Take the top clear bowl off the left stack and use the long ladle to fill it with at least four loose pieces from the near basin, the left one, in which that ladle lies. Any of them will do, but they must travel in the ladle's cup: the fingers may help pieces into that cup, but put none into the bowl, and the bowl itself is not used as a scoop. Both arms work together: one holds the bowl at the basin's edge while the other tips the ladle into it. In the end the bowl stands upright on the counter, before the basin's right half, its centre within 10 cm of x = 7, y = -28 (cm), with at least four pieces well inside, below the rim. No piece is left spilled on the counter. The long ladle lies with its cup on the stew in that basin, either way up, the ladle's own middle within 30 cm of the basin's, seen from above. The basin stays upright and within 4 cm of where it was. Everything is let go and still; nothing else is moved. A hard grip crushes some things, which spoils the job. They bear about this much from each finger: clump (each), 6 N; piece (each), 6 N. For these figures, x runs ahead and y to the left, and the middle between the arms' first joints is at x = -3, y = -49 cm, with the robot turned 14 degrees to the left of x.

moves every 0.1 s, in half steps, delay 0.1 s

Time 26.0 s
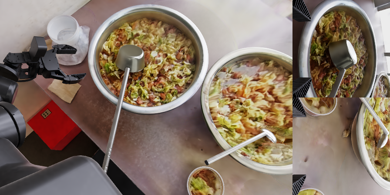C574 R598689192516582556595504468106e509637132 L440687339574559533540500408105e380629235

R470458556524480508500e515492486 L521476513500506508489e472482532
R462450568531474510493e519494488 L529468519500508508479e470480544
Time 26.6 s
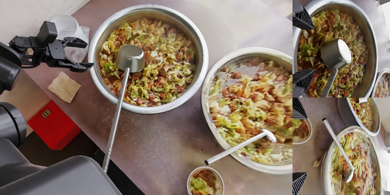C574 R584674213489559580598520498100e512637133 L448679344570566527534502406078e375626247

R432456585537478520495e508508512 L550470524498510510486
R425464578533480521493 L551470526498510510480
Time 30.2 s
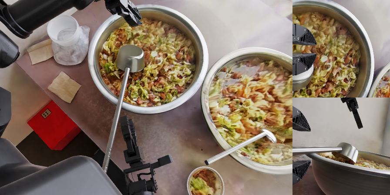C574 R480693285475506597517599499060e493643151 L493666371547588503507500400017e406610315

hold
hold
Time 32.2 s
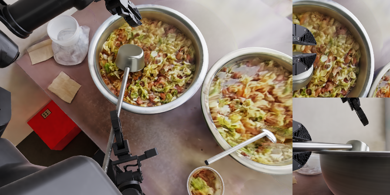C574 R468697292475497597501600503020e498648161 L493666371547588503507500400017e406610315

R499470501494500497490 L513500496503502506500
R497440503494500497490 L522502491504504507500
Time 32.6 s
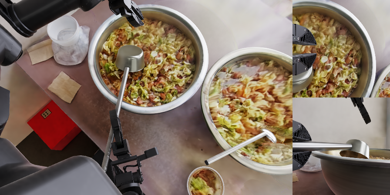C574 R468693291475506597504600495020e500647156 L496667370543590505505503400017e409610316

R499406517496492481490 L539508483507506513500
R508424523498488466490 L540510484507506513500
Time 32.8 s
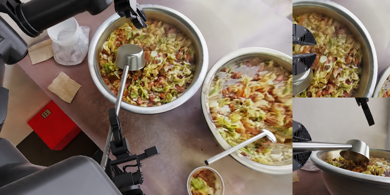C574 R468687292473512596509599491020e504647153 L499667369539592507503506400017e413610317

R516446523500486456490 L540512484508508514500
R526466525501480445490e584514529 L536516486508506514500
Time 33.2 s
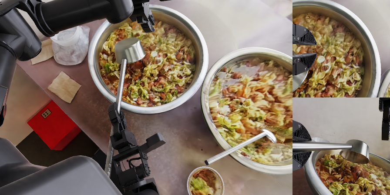C574 R472682295469527591543589489020e515648155 L506670367530595511498512401017e422609320

R536476532504476436490 L533520486508506514500
R538476533501474436490 L532520487508506514500
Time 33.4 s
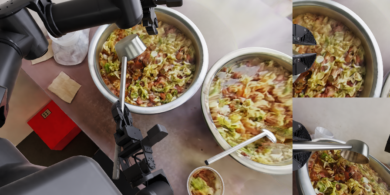C574 R475683297468535588564577492020e524649160 L509672366525596513495515401017e427609320

R541476535501474436490 L527520488508506514500
R543476537504476436490 L526520490508506514500
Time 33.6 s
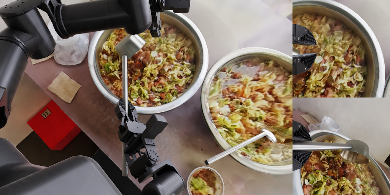C574 R479683299469545584580560498020e531649166 L512674364521597516492518402017e432609320

R543476537504476436490 L523522490508506514500
R540478537501474436490 L520520489508506514500
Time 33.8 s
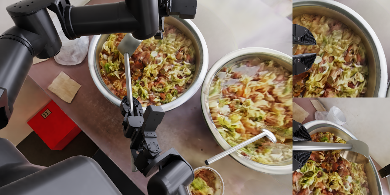C574 R484684301474552581592539504020e538648173 L515676364516597518489520403017e437609320

R538474541502474438490 L519520491508506514500
R535470541504478442490 L516518493507506513500
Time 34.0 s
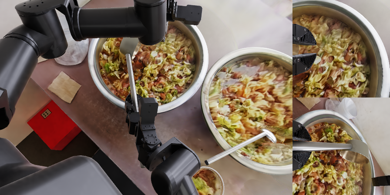C574 R489684303479559578598517513020e543646182 L517678363512597521486523404017e441608320

R531474537503480448490 L513516493507504513500
R519476529501484460490 L507510496505504509500
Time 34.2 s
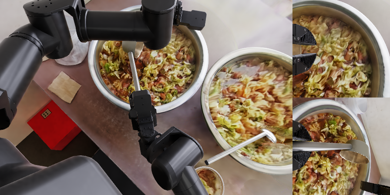C574 R492683306485563577598502518020e546644188 L518679362509597522484524404017e444608320

R513478526502488470490 L507508496504504507500
R504480519503492486490e514482533 L503504500
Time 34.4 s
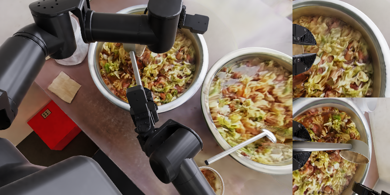C574 R495682308491566575596485525020e548641196 L519681362506597525481525405017e447608319

R497484511504496496490e512488516 L504502496
R498488507
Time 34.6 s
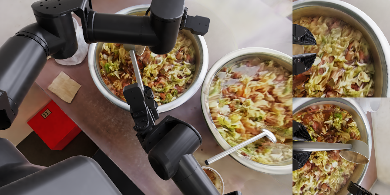C574 R495682309492566575594481527020e549640198 L519681362504597525481526405017e448607319

R500490506
R498488507
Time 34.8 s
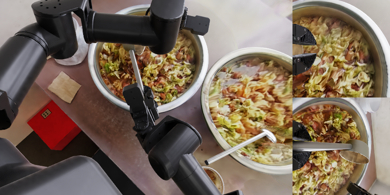C574 R495682309492566575594480528020e550639198 L519681362504597525481526405017e448607319

R496488507
R497490506
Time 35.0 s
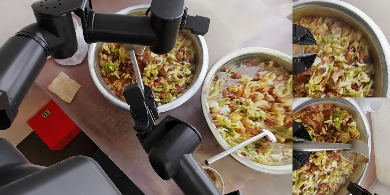C574 R496681309492565575594480527020e550639199 L519681362504597526481526405017e448607319

R497492503
R497494503
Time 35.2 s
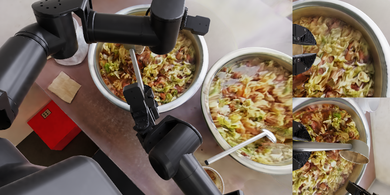C574 R495681310492565576594480527020e550639199 L519681362504597525481526405017e448607319

hold
hold
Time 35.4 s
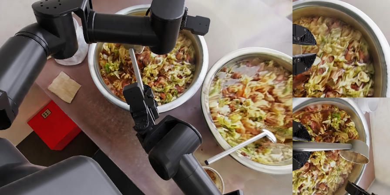C574 R495680310491565576594480528020e550639199 L519681362504597525480526405017e448607319

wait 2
R503512500500502503490 L503530497
R504524499497502506490 L506562495499504499500
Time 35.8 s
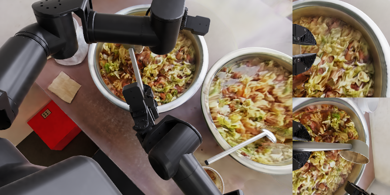C574 R495680310491565576594480528020e550639199 L519681362504597525480526405017e448607319

R506544495494504508490 L507604490497508500500
R507554493495504510490 L507624490496508501500
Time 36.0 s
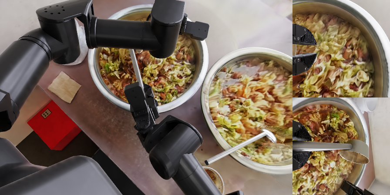C574 R495682311490564576595483526020e550639198 L521689362506596526478526406017e449612317

R509548495497504508490 L499618487496504504500
R507544493496502507490 L490598495
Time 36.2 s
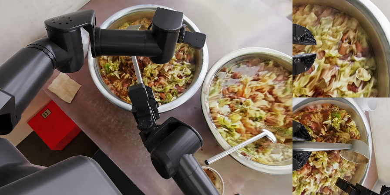C574 R496687311489565576596487525020e550640196 L522701360506597524475525406017e451617313

R503526494 L477570505498500504500
R502512496 L463554507498500507500
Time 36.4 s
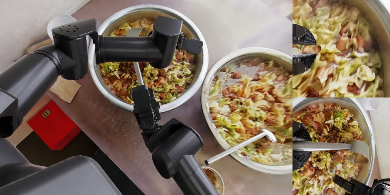C574 R496689310488565575596489525020e550640195 L521708360505597524475525406017e453620311

R502508493 L444528516496500507500
R502508493 L430512519491500508500
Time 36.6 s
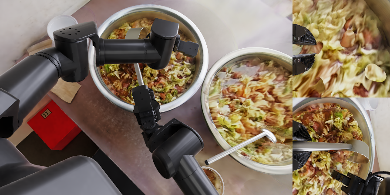C574 R496690311488565575596490524020e550640195 L517714361503597523474523406017e452621310

R500508494 L433502524493500507500
R500508494 L450500517494502505500
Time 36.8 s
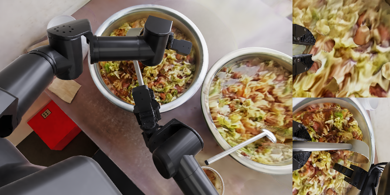C574 R496690311488565575596490524020e550640195 L509716363500598520474519405017e448621311

R500508494 L447492516504498516500
R500508494 L430486524513494529500
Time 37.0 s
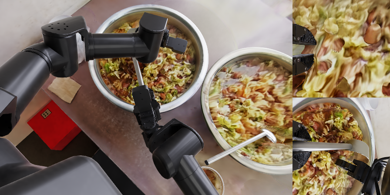C574 R496690310488565575596490525020e550640195 L505715364497598518473517405017e446620313

R503506497 L451490518511496520500
R504504499e510494505 L484494509504500507500
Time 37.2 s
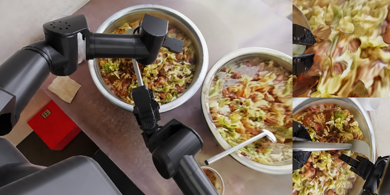C574 R496690310487565575596490525020e550640195 L499715366488597522473518405017e446619313

R503504500e510492505 L516474499499502496495
L536454494498502489494
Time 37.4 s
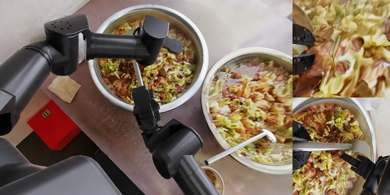C574 R496690310488565575596490525020e550640195 L497714366486596523473518406017e447619313

R497498506502500496490 L557448494495518483500e473488515
R493494510502500493490 L565454494492532480500e467486514
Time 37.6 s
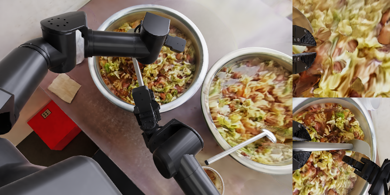C574 R497691310488566575596489525020e551640196 L502709365491597522470518406012e445617315

R488492522 L558478498491548484500
R489494532 L551492502492558488500
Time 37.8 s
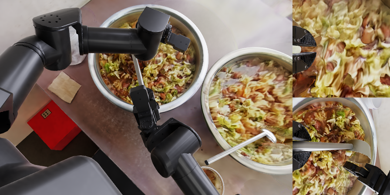C574 R496691311490566575596487524020e550640197 L509706364500598519458518411011e441616316

R496498528501500504490 L539506507496554493500
R501500518500500508490 L531514510497546494500
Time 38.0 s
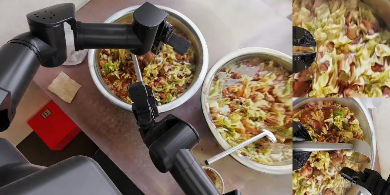C574 R496691314490566575596487525020e549639199 L514706363508598515441517421011e439614317

R501500510500500506490 L512536513503524497500
R500498506 L496554520506506500500
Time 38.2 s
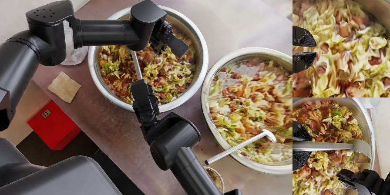C574 R496691315488566575596489525020e549639200 L517708364512598514431518430011e440614317

R497496503 L484550523507480502500
R497496503e511490509 L472532537508460500500
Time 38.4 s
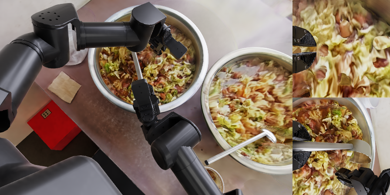C574 R496691315488566575596489524020e549639200 L517713366511598516432520429011e442615316

R497496503e514490509 L469512546509446497500
L463502551510440496500
